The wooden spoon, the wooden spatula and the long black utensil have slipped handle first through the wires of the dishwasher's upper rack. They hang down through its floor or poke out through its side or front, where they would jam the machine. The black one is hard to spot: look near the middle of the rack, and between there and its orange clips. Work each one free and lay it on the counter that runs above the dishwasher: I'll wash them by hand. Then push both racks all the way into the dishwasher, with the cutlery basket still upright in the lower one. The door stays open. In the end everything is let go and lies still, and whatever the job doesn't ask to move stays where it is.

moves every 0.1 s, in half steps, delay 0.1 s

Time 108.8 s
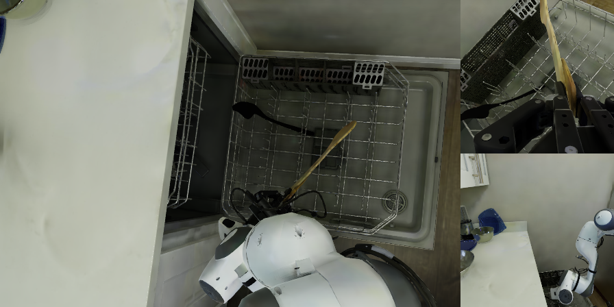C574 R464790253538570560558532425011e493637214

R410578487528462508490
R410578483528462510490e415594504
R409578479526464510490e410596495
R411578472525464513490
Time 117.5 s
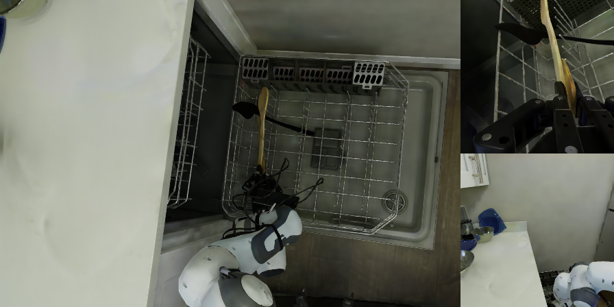C574 R433845273481552583581556483011e444698191

R491484492504484461490
R492484494504484461490
R492486496502484461490e494478506
R492486496502484461490e497478511
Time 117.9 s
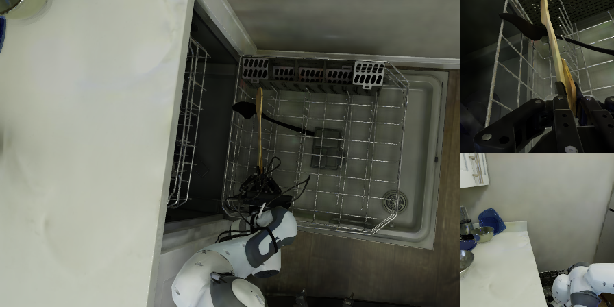C574 R432845272484553583589544489011e442698189

R495488497503486463490
R495488497501488464490
R494490496502490466490
R492492496500490468490e506482517
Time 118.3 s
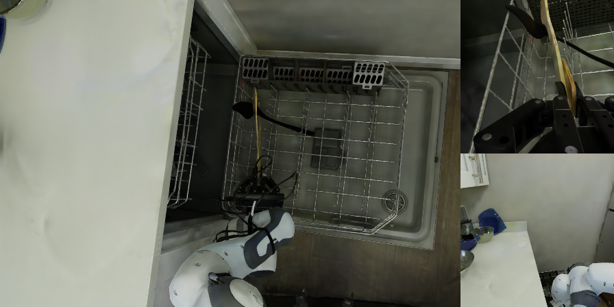C574 R432845272487554583596527497011e442697189

R492492494502490472490e508482518
R494492494500490475490
R497490497501492477490
R497488499501494477490
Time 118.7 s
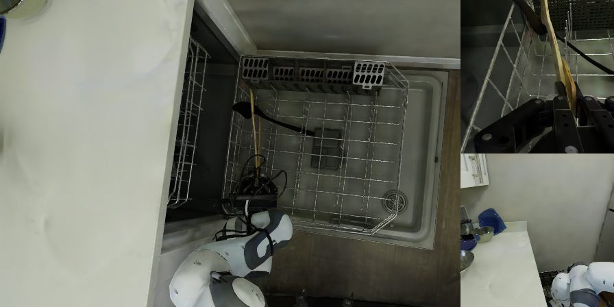C574 R431845271489555583599517502011e442696190

R497490499501496483490
R497490497500496487490e507482517
R496492495499498492490e507482517
R497490497500498494490
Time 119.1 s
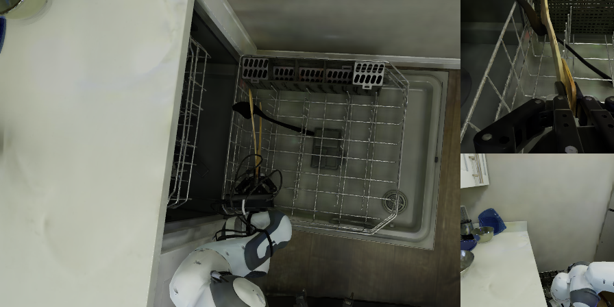C574 R431845272491555583599509504011e442696190

R497488499
R496488501
R496488499
R497490497
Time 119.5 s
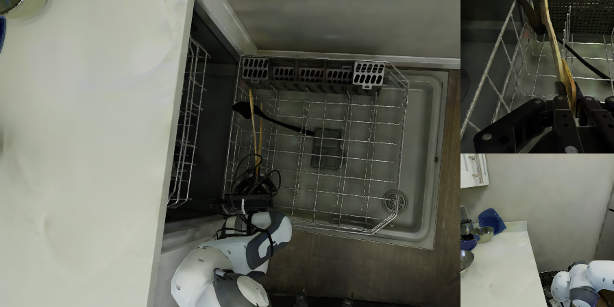C574 R431845272492556583600508504011e443696191

R501492496
R503496495
R503498497
hold
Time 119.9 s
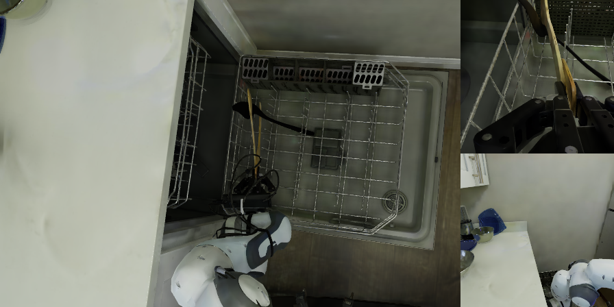C574 R430844272492556583600507505011e443694192

hold
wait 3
R497496499
R497490497503502503490
R497486497506502504490
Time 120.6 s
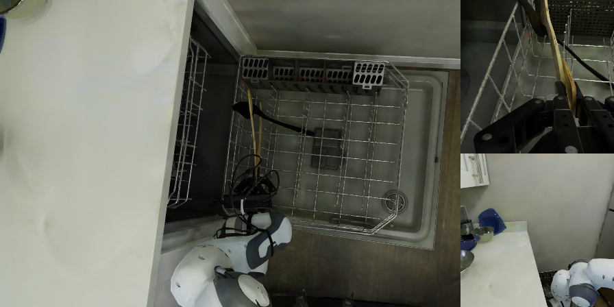C574 R430843271492555583600507505011e443694192

R498484492508502504490
R498486492508502504490e499488504
R498486492506502504490e500488506
R498490494
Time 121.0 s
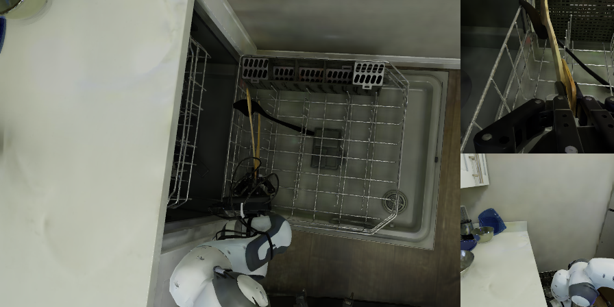C574 R430842271492552585600507505011e443693192

R504494499
R505496503
R505498503
R504500501
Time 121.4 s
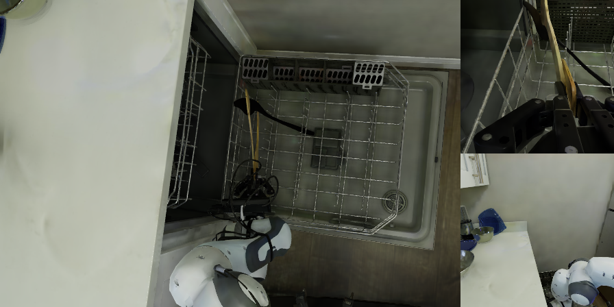C574 R430841271492552585600508505011e443692193

hold
hold
hold
hold
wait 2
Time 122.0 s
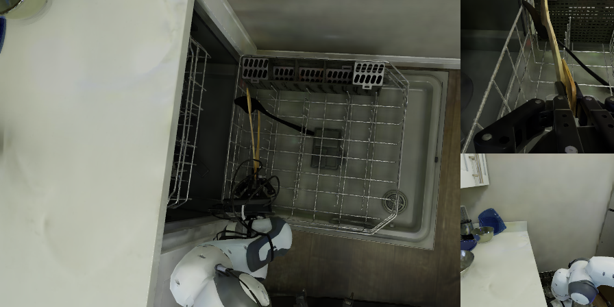C574 R430841271492552585600508504011e443692193

hold
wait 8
R499506503499500504490
R499512503498502507490
R500516506499504509490
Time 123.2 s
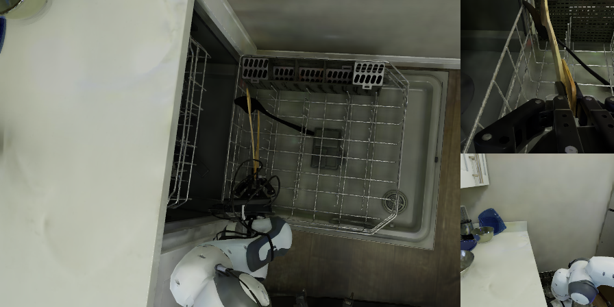C574 R430841270491552585599510504011e443692193

R503520510496504508490
R504520513497502505490e526518515
R504520520496500501490e528518516
R505520523496498499490
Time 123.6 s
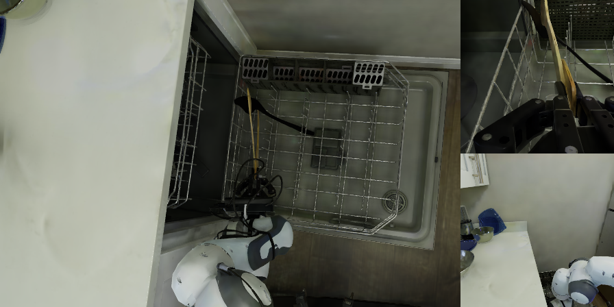C574 R430841271490552585599513503011e444692194

R506518525
R504520524496496495490
R501520523496494493490
R502520518496496493490
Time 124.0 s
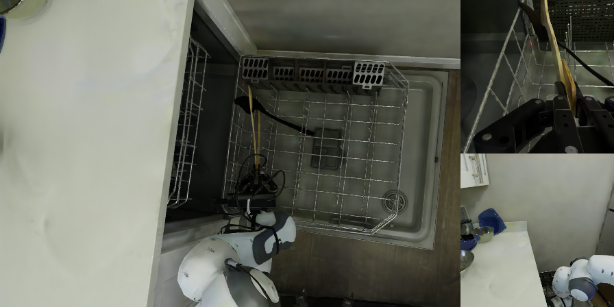C574 R431841274489552585599514504011e446693196

R499514511499496490490
R497510505501498489490
R496508501503498489490
R494506500505500488490
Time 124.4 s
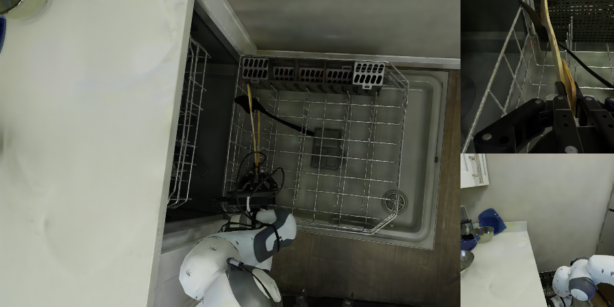C574 R431841275489553584599512505011e447693196

R496506499503500491490
R496506499504500492490e504510499
R499506503504502492490e506510500
R503506503502502493490
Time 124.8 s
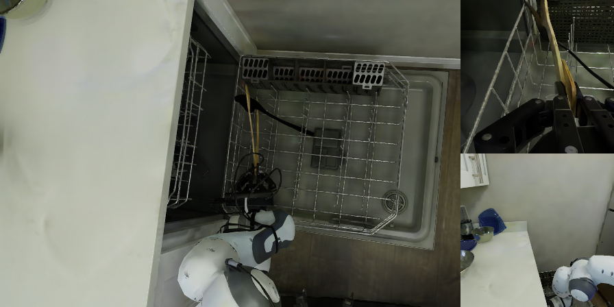C574 R430841274489552585599511506011e446693195

R506508504502502493490
R508508504502502493490
R508508504503502495490
R504506505
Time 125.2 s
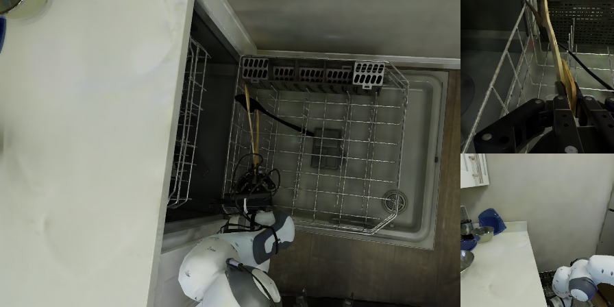C574 R430841274490552585599509506011e447693196

R502504506
R501502504
hold
hold
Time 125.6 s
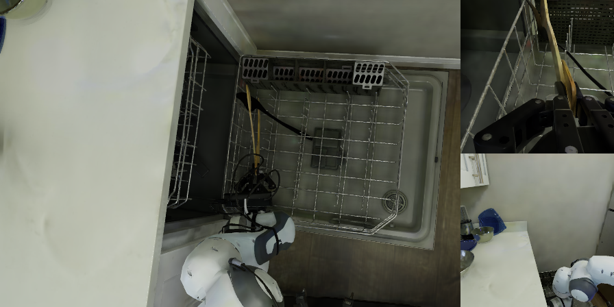C574 R430842274491552585600508506011e447694195

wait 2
R496494501501502502490
R494490500501504504490
R491486497500506506490
R490484495501506508490
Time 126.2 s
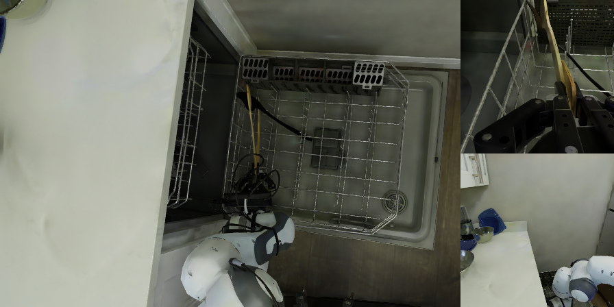C574 R430842275492551586600508505011e447695195

R491482492502506508490
R494480489503506510490
R498482486505506509490
R502482480505504509490
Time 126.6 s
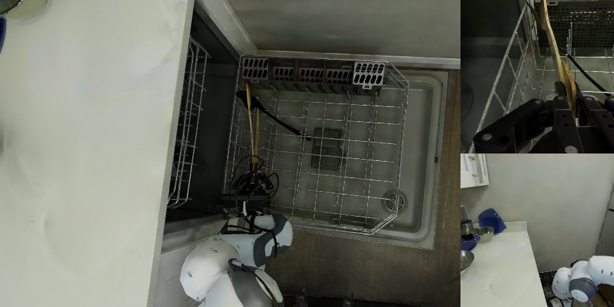C574 R429841275493549587599510502011e447695195

R505482477506504511490e493482504
R507482475506504511490e492482502
R505484475505502509490
R505484477505502509490
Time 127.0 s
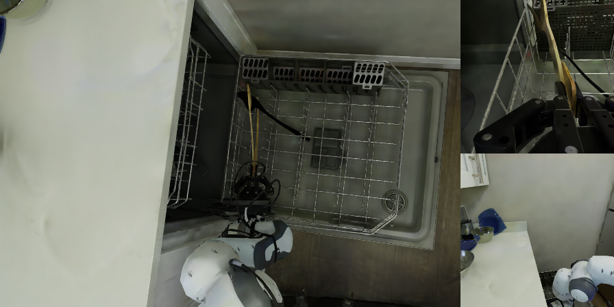C574 R429840273494545589599512501011e447695195

R503486484502500508490
R502488487501500508490
R501488489498500507490
R499488490498498507490
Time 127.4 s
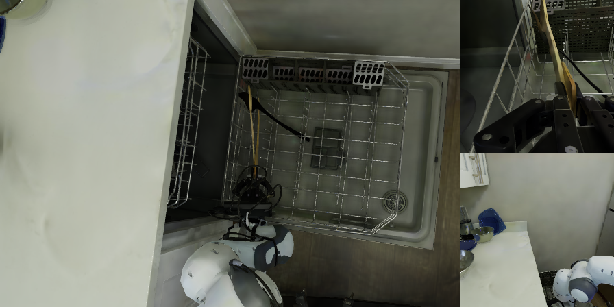C574 R430839272494543590599513500011e446695195

R499488490498498507490
R499488490498498507490
R498490492
R494490494
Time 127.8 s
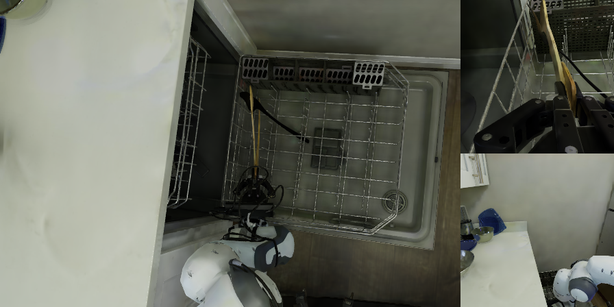C574 R430839271494543590599515499011e446694195

R492492496
R493494498
R496498499
hold
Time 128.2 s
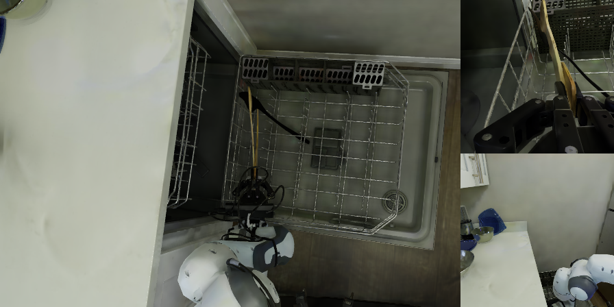C574 R430838270493544590599516500011e446692195

hold
hold
R501504502
R501504502
R501504502
R501504502
R501504502
R501504502
R500504500
R500504500
R500504500
R500504500
R500504500
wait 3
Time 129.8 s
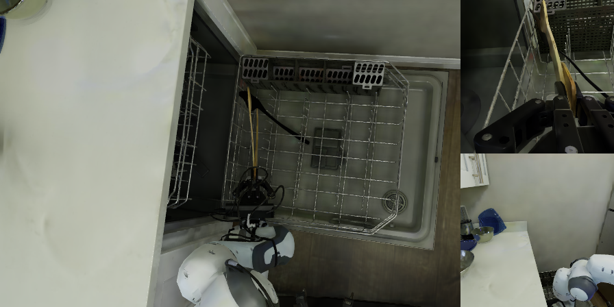C574 R430838270492544590599516501011e445692195

hold
hold
hold
hold
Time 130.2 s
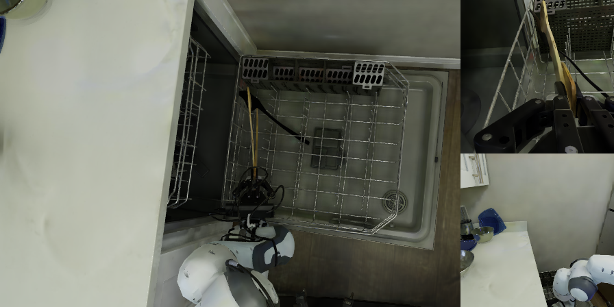C574 R430838270492543590599516501011e445692195

R499496504498500494490
R501494508494500489490
R499490511491498486490
R500486513490498482490
R499484509493496479490
R499486504495496478490
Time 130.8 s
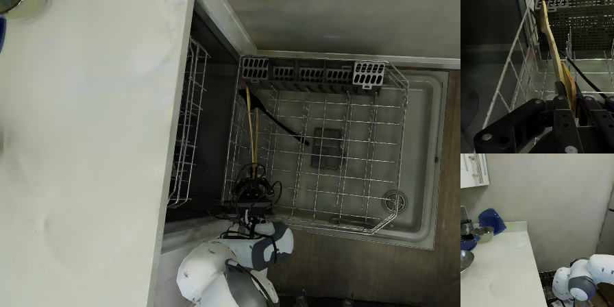C574 R429838272492546588599513503011e445692195

R501490496500496479490
R500496487503496478490
R501498483506496479490
R500502481510494478490e495510491
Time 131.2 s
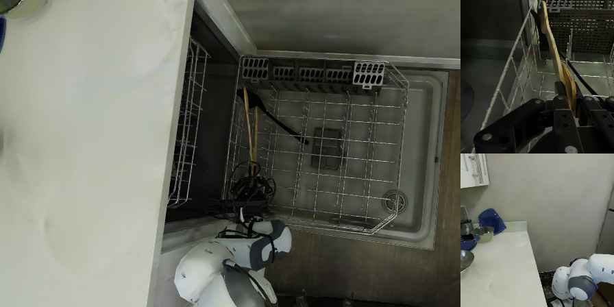C574 R428838272493547588600506505011e445691195

R501502483510494480490e498514492
R503502484511494482490
R500502487510496484490
R498500488510496484490
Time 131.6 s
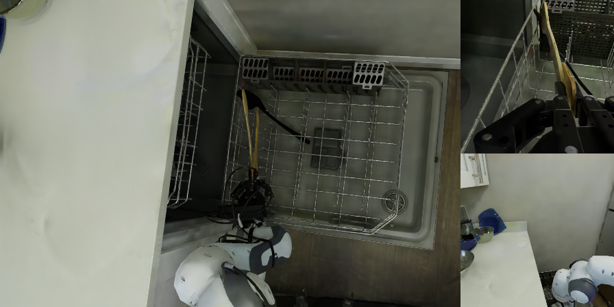C574 R429839270493544589600499509011e444693194

R498498492506498487490
R496496495505500490490
R497496497504502492490
R496496499504502492490
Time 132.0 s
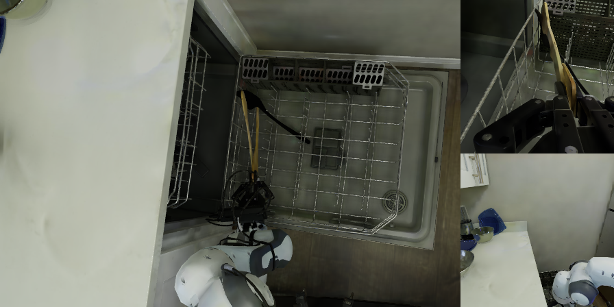C574 R429839269492543590599496510011e444694193

R497496499504502492490
R497496499503502495490
hold
hold
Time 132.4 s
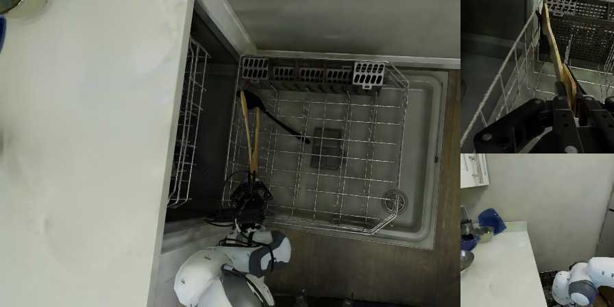C574 R428839269494542591599494510011e444694192

hold
hold
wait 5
R501502497501500497490
R498504494504500494490
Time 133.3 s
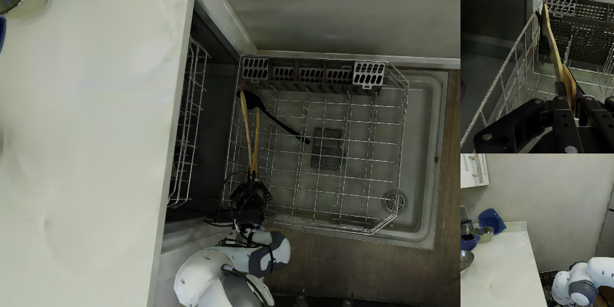C574 R428839268494541591599493510011e444694192

R495506491506498494490
R492510490506498494490
R490510489506498494490
R489508491504498494490
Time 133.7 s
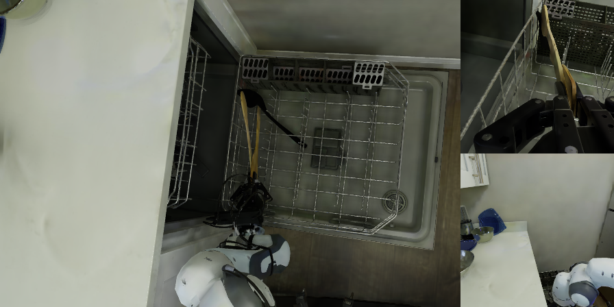C574 R428839268495540592599490509011e444696192

R489504493503498497490
R491502497
R491500499
R491500499
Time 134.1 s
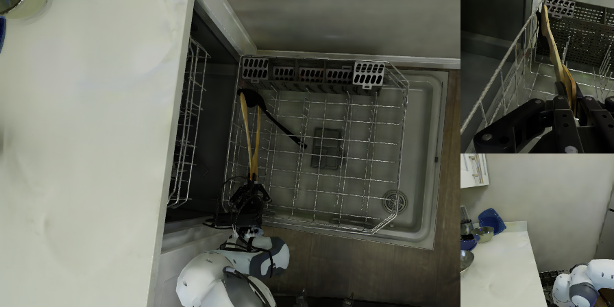C574 R428840267496538592599488509011e444697191

R491500499
R493500498
R495500497
hold
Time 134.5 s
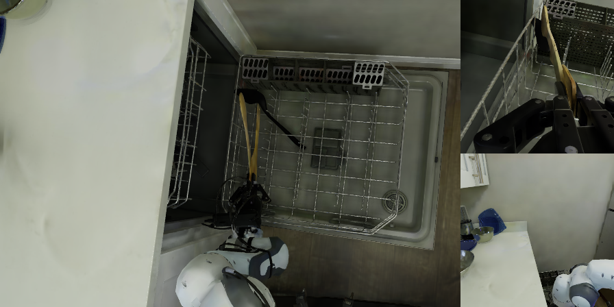C574 R427840267496538592599488509011e444697191

hold
hold
hold
hold
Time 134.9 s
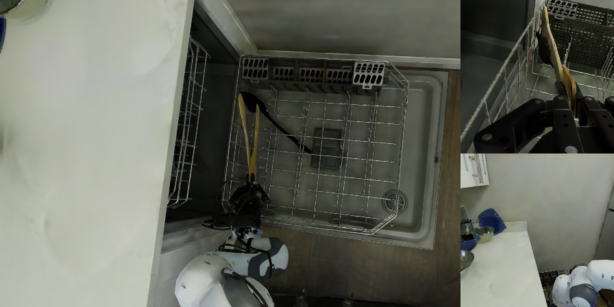C574 R427840267495538592599487510011e443698190

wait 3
R499482498501502508490
R501460497499506515490
R503438497499510521490
R504420494497512524490
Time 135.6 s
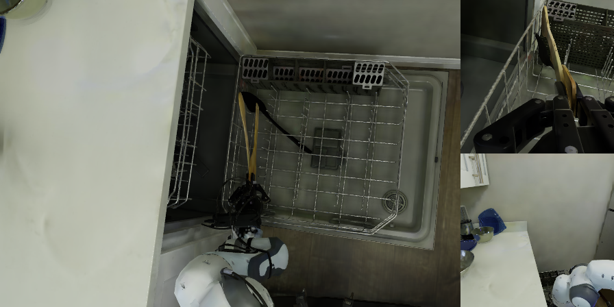C574 R426839267495537593599491509011e443696190

R501406491497512530490
R500400487495512535490
R498398482494510540490
R495398478493506544490
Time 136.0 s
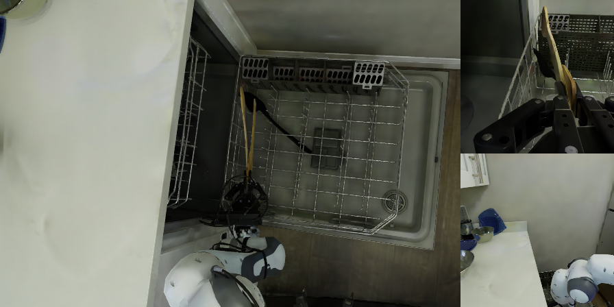C574 R426829269496536593600505502011e441687193

R493400477494504546490
R493402477495504548490
R491416478491496545490
R489430478490488541490
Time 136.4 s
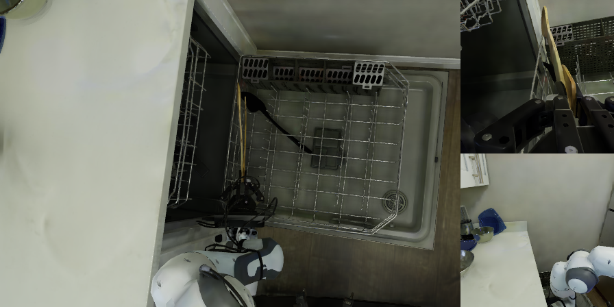C574 R424817268491535593597526500011e439676195

R489458480491480530490
R493478483492474521490e492468496
R488502483495468510490e479498480
R475518481496464501490
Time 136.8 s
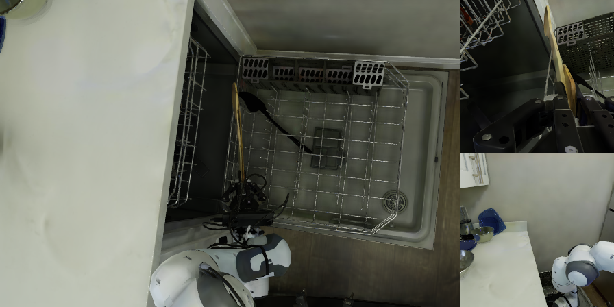C574 R425813268482536592593537504011e440670196

R464534478496464495490
R459544478497466490490e464544453
R457548478496472493490e464546453
R458548480492476496490
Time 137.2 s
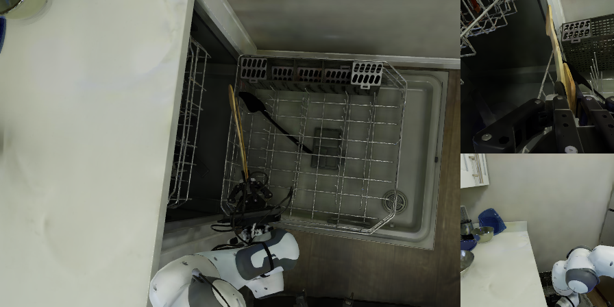C574 R427816268472536589593532516011e437674193

R458544482491482499490
R463542485491486499490e481536466
R468540487491490499490e483534468
R473538488491490499490
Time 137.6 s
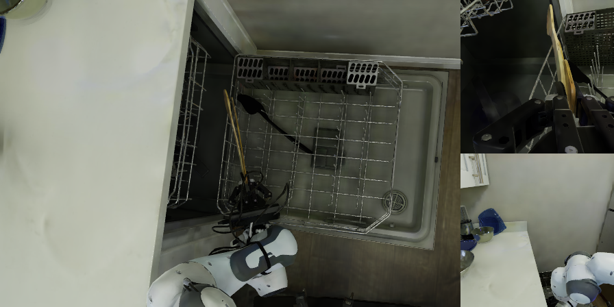C574 R425821267468538587593529521012e434679188

R474538485492492501490
R477536487492494501490
R479532488494494500490e491528478
R480532490494494500490e491526478
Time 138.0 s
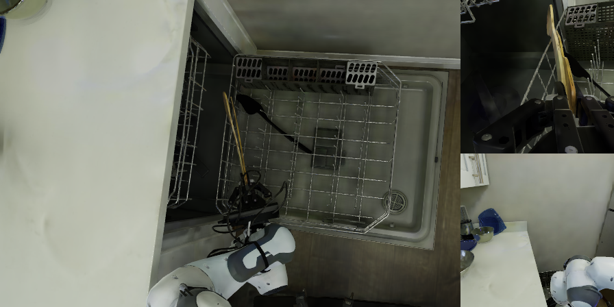C574 R424825266467540586593528522011e432683185

R480530490494494500490
R480528490494494500490
R480522492494494500490
R481518494494496502490
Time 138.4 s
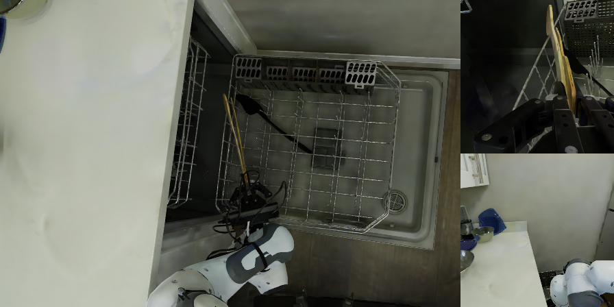C574 R424827266467541585594527523011e432685184

R483514493494496502490
R482512491494496502490
R484510490494496502490
R484510490494496502490
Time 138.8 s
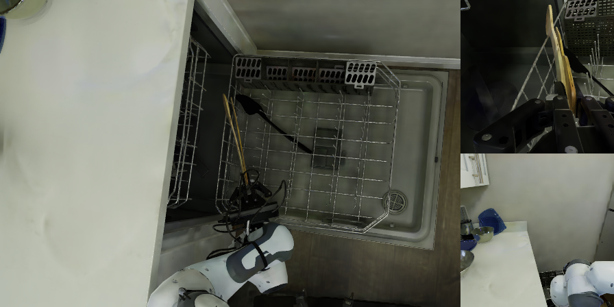C574 R424828266467541585594527523011e432686183

R484508490494496502490
R486508490496496501490
R489506491
R491506492
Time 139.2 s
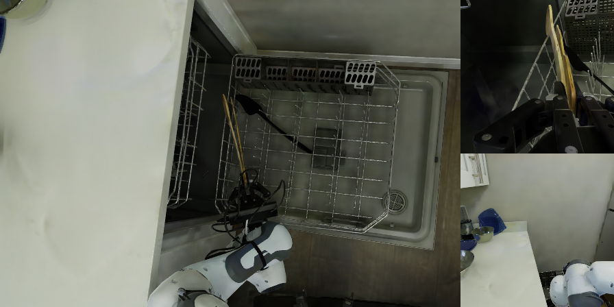C574 R423829266467542585593528522011e432686183

R493504492
R496504493
R496500495
hold
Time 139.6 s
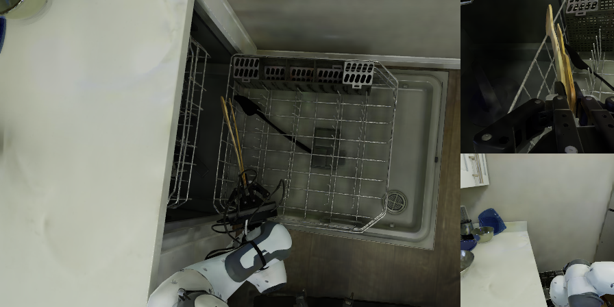C574 R422829265466542584593528524011e432687183

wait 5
R503502501
R503508501
R503512501499500498490
R503516501
R503520501499500496490
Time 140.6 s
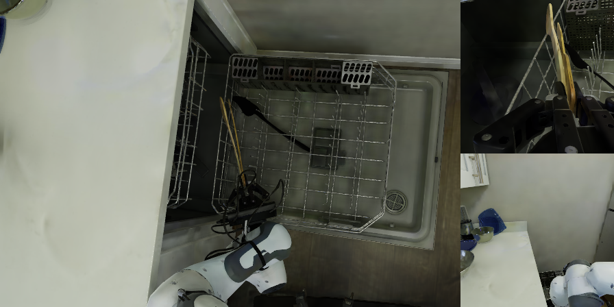C574 R422830265465543584593528524011e432687183

R503522501
R503520503e502520493
R502516506e502516493
R502510506
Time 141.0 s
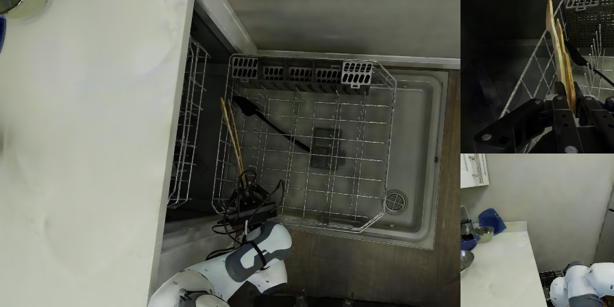C574 R422832264465543583593528525011e432688182

R502506506
R502504508
R502504508
R502504508
